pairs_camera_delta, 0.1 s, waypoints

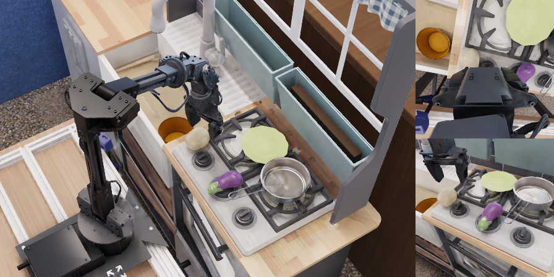R -6 -26 1282, 8 65 75, 72 49 -50, 52. Camera 1102, 0 -60 -80

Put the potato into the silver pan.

position x=-18 y=-7 z=+28 rotation rx=-0.5 ry=-2.1 rz=-4.5 grip=+1
